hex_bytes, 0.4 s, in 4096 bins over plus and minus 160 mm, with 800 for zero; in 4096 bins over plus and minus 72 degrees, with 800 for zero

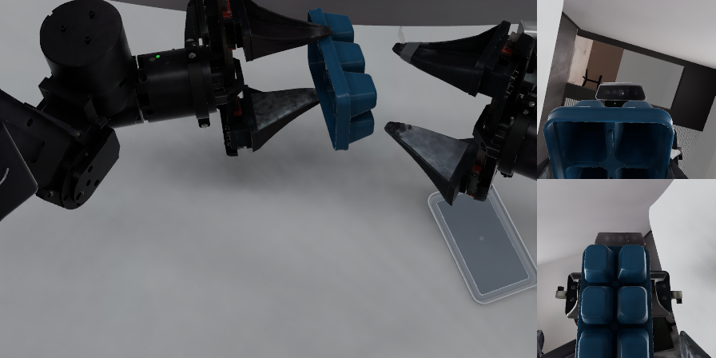R 108 517 304, -86 17 49, 4 97 -26, 83. L 39 530 339, 98 0 17, -5 -97 26, 64. Camera 684, 0 91 41, 100 0 0

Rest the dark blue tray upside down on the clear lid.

7ED7F59D28007F07FD2428008058018008008006A6
